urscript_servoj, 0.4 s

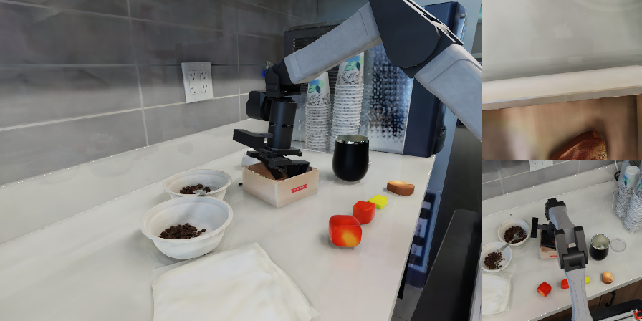R joints -4 136 112 -63 -9 -76, 457 -45 18, 6 14 -99, 95 -30 2, 66. Camera 103 481 280, 66 -68 -31, -72 -69 -4
servoj([-0.0614, 2.3664, 1.9530, -1.1062, -0.1491, -1.3231])
rq_move(28)

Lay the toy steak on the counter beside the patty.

servoj([-0.0629, 2.3693, 1.9518, -1.1106, -0.1498, -1.3189])
rq_move(90)
